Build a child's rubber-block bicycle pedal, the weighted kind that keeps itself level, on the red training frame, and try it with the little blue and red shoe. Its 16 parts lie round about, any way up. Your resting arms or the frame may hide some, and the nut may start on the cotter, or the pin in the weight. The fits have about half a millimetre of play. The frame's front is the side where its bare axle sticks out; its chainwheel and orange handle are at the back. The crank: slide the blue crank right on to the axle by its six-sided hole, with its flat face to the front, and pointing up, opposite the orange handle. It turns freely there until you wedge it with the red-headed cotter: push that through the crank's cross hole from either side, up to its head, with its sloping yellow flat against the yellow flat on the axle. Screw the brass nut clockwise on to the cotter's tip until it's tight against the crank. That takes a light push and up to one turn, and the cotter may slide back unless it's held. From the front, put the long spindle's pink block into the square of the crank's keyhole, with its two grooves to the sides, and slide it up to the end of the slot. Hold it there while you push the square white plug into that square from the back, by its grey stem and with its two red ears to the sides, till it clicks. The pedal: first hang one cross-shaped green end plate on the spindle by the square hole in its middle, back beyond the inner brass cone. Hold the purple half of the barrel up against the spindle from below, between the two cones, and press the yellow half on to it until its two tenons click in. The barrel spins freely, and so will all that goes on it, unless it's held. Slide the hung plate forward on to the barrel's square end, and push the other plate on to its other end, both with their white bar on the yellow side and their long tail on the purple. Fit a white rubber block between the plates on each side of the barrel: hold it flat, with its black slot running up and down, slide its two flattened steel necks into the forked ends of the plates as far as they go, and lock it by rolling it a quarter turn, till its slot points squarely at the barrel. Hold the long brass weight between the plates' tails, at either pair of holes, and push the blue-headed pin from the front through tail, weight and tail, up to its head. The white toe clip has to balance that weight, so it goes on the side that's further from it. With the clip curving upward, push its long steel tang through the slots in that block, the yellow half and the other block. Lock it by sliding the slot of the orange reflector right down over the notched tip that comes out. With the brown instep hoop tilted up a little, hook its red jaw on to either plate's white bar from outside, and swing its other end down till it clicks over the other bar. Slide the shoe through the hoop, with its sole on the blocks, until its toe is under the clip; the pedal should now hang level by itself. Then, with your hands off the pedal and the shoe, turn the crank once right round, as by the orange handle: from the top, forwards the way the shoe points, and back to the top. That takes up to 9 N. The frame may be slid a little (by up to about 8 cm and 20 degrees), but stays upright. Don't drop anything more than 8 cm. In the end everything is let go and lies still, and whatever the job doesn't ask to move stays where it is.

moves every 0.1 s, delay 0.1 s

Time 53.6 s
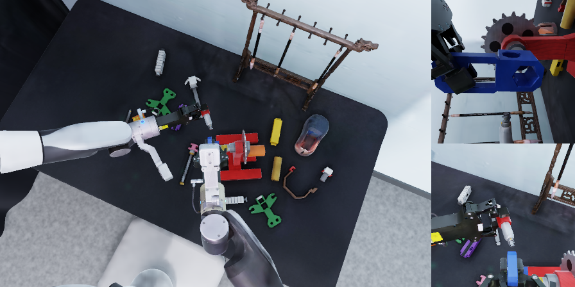C576 R496708302496546589600499505010e547685180 L493717328594503533497600498023e370670283

R502500500
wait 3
R502500500
R505500501
R507500501
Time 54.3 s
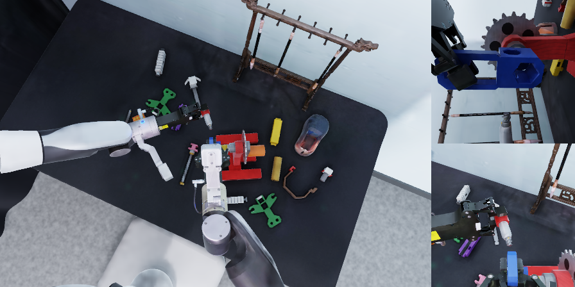C576 R497708302496546589600499505010e548685180 L493717328594503533497600498023e370670284

R510500501
R512500501
R511500501
R506500501
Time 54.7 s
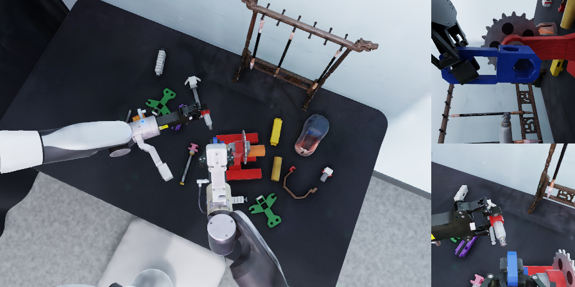C576 R500708302496546589600499505010e549684179 L493717328594503533497600498023e370670284

R505499501
R507499501
R508499501
R507499501
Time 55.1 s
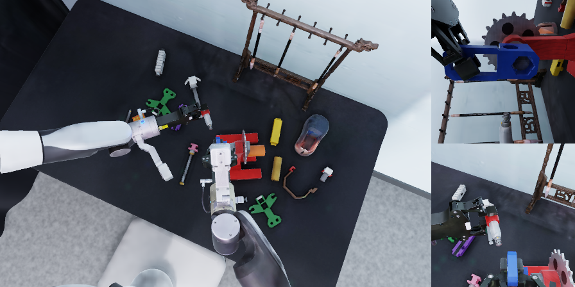C576 R501709302495546589600499505010e549683178 L493717328594503533497600498023e370670284

R507500501
R508500501
R508500501
R508500501
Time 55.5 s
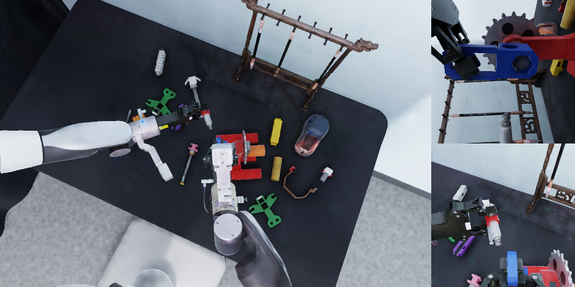C576 R502708302494546589600500506010e550682177 L493717328594503533497600498023e370670284

R508500501
R507500501
hold
hold
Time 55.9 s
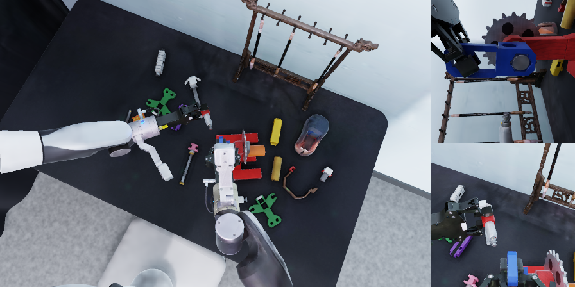C576 R503708303496545589600499505010e550682177 L493717328594503533497600498023e371670284

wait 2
L507500497500505500490
L515500494501509500490
L519500493502511500490
L519500492502511499490
L516500494502509499490
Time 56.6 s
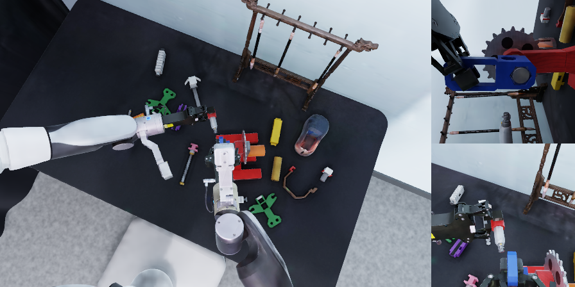C576 R503708303496545589600499505010e550682177 L498717326598503521497600500023e375670285

L510501497501505500490
L507501496500503500490
L507501495500504500490
L507501494501505500490
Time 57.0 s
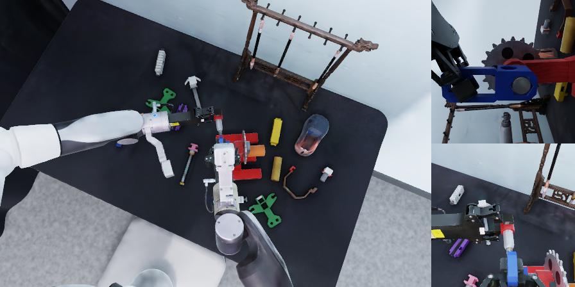C576 R503708303496545589600499505010e550682177 L503717324599502513498600500023e380670285

L506500496501504500490
L505500496
L504500495501502500490
L503500493
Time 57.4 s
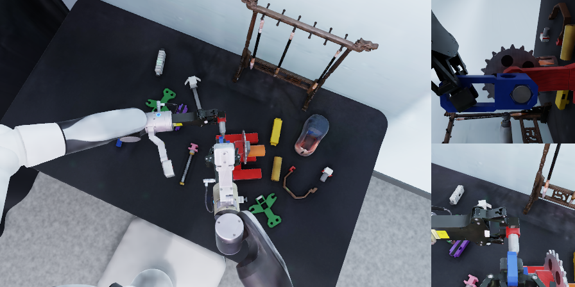C576 R503708303496545589600499505010e550682177 L505717322600502509498600501023e383671285

L502500495
L501500497
hold
hold
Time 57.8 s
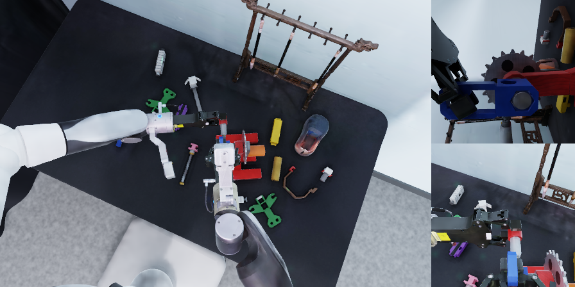C576 R503708303496545589600499505010e550682177 L506717321600502508498600502023e383671285

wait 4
L500501496
L500501493499500499490
L499502491
L498503491
L499502494
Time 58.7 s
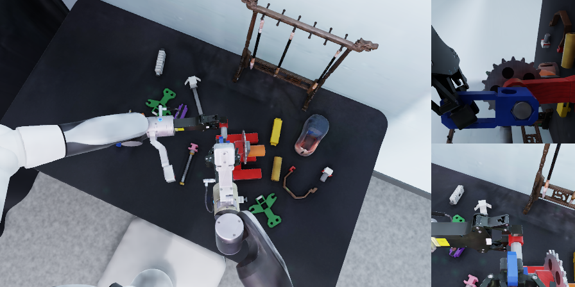C576 R503708303496545589600499505010e550682177 L506717318600501508498600502023e382671285

L499502495
L499502494
L499502493
L500502494
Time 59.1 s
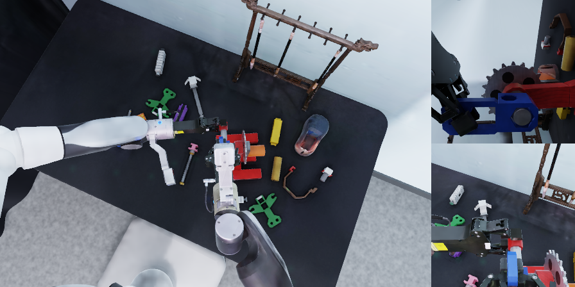C576 R503708303496545589600499505010e550682177 L506717316600501508498600502023e381671285

L500501495
L500501494
L500501494
L500501493
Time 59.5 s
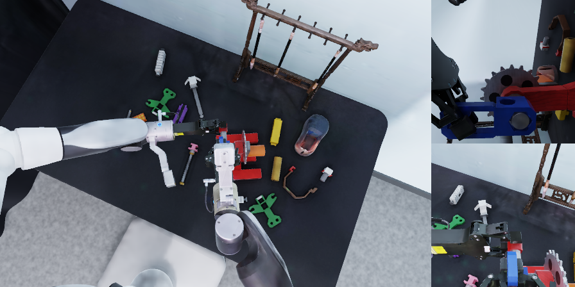C576 R503708303496545589600499505010e550682177 L506718315600502509498600502023e381671285

L500501492
L501501492
L501501493
L501500493
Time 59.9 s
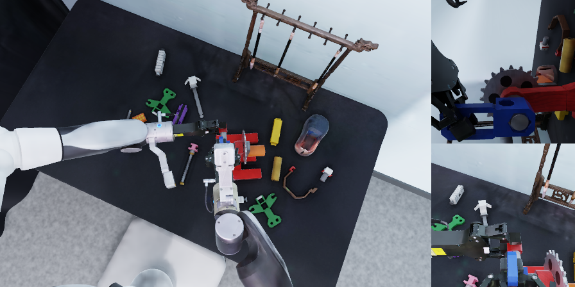C576 R503708303496545589600499505010e550682177 L506718314600502509498600502023e380671285

L500500497
hold
hold
hold
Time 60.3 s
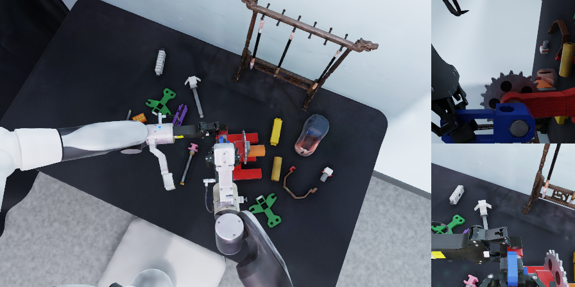C576 R503708303496545589600499505010e550682177 L506718313600502508498600501023e380671285

L500500498
L500500495499501499490
L501500493
L501500491
L501500489
L501500486
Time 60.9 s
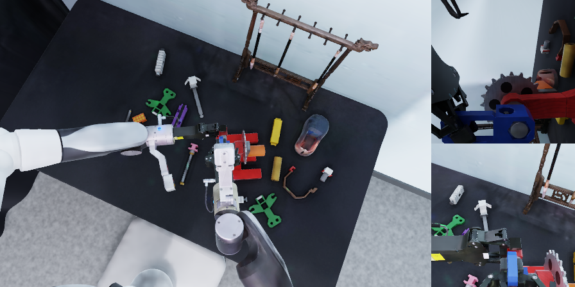C576 R503708303496546589600499505010e550682177 L506718313600501509499600501023e380671285

L502500486
L503501484499503499490
L504501483499504499490
L504501482499504500490
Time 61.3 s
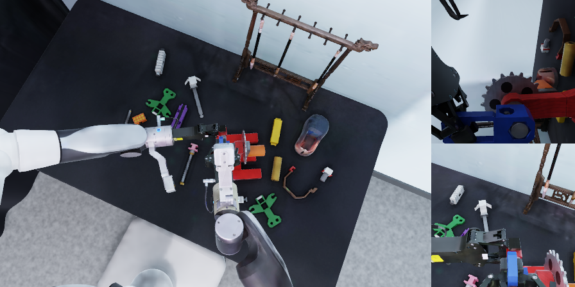C576 R503708302496546589600499505010e550682177 L505718312599501510499600502023e379671285

L504501481499504500490
L505501480498504500490
L505501480498505499490
L505501480498505499490
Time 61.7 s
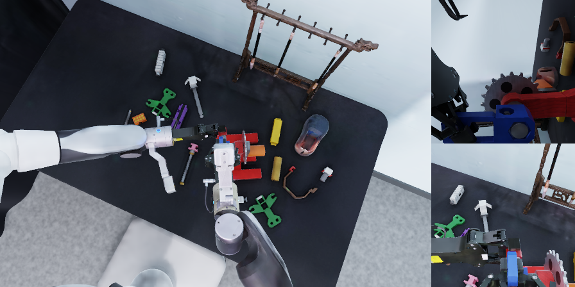C576 R503708302496546589600499505010e550682177 L505718312599501511499600502023e379671285

L505501480499505499490
L505501481499505500490
L505501481498505500490
L505501481498505500490
L505501481498505500490
L505501481499505499490
L505501481499505499490
L505501481498505500490
L505501481498505500490
L505501481498505500490
L505501481499505500490
L505501481499505500490
R500500500 L505501481499505500490
R500500500500500500514 L505501481499505500490
R500500500500500500511 L505501481498505499490
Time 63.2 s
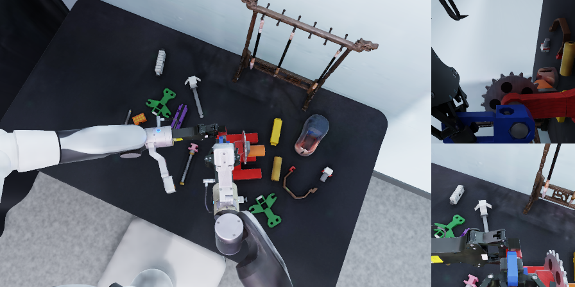C576 R503708302496546589600499505011e550682177 L505718312599501511499600502023e379671285

R499500500500500500508 L505501482498504499490
R496500499 L503500491
R496500499 L503500492
R496500499 L503500492
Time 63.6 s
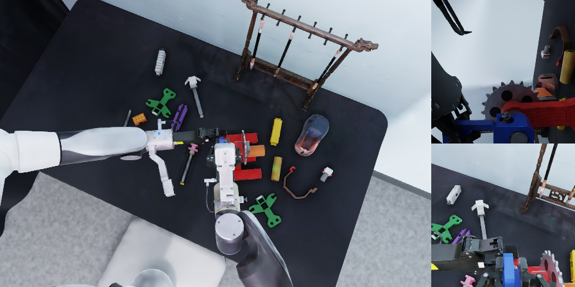C576 R504708303497545589600498504020e550682177 L506718309600500508500600501023e379672285

R496500499 L503500492
R497500500 L503500492
R498500500 L503500492
L503500493
L503500493
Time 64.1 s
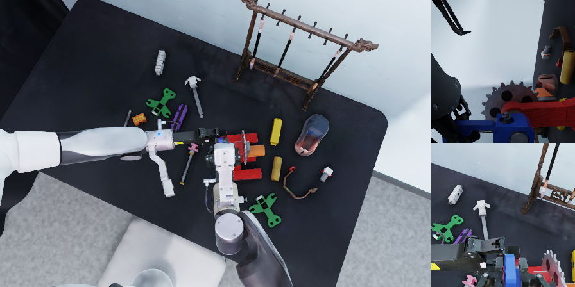C576 R504708303496545589600499505020e550682177 L506718309600500508500600501023e379672285

L503500492
L503500492
L503500493
L503500493
L503500493
L503500493
L503500493
L503500493
L502500495500500500490
L500500497500499500490
L500500496
L501500495
L501500494
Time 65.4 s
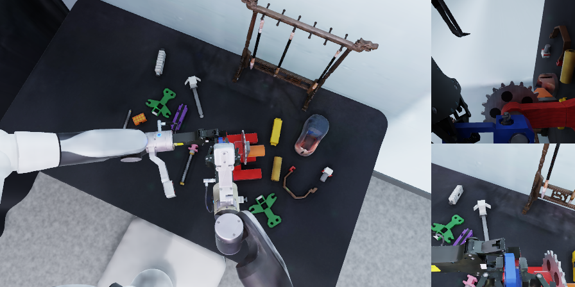C576 R503708303496546589600499505020e550682177 L506718309600500510500600501023e379672284

L501500493
L502500492
L502500492
L502500493
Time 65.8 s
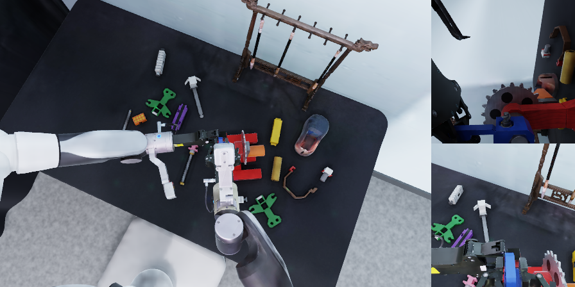C576 R503708303496546589600499505020e550682177 L506718308599500510500600501023e378672284

L502500493
L502500494
L502500494
L502500494
L502500494
L502500494
L502500494
L502500494
L502500494
L502500494
L502500494
L502500494
R500499497 L502500494
R500498494 L502500494
R501497491 L502500494
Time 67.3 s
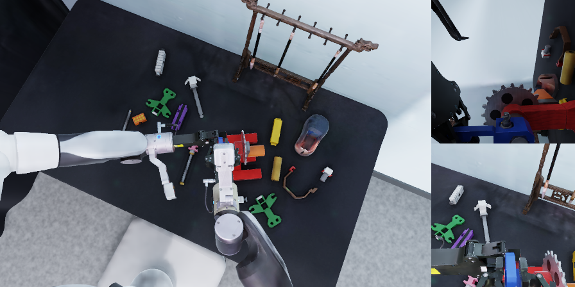C576 R503708302496545589600499505020e550682177 L506718308599500510500600501023e378672284

R501498489 L502500494
R501499486 L502500494
R502499485500499500500 L502500494
R502502484500496498527 L502500494
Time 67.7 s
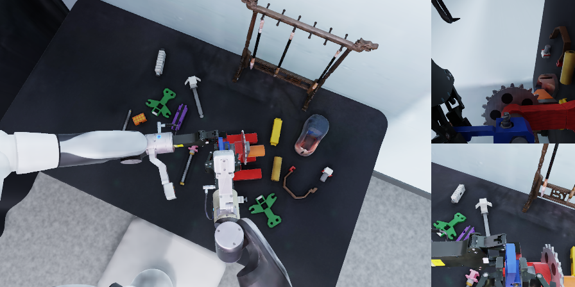C576 R503706298496545589600499505020e551681173 L506718308599500510500600501023e378672284

R503504484500494496527 L502500494
R503509483500489493518 L502500494
R503511482500485490500 L502500494
R506514483500480486500 L502500494
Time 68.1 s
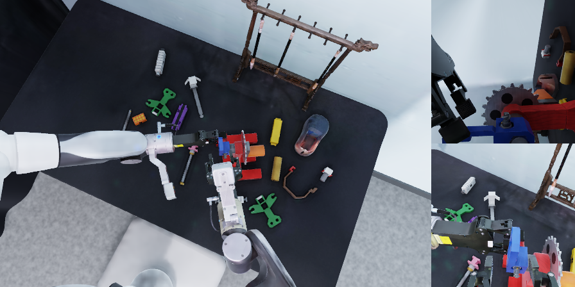C576 R503708292487545588598492519045e554676166 L506718308599500510500600501023e378672284

R506514484501476484500 L502500494
R510517484500475483500 L502500494
R510517484500475483500 L502500494
R509516485501474483500 L502500494
